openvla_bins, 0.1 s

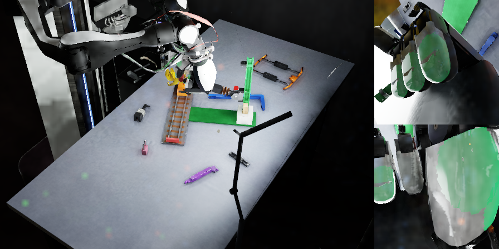R -14 -147 1376, -35 -11 93, -68 -66 -33, 12, tips 34 90 70, 35 53 75, 22 75 8, 38 73 -4, 53 71 -16. L 7 -175 1393, 13 61 -79, 48 66 58, 12, tips 28 -91 77, 26 -52 78, 19 -74 16, 36 -73 4, 52 -73 -7. Camera 1044, 0 -71 -70

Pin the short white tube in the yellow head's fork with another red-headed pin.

128 128 127 128 128 128 15 128 128 128 128 128 128 128 128 128 128 128 128 128 128 128 128 128 128 128 128 128 0 128 128 128 128 128 128 128 128 128 128 128 128 128 128 128
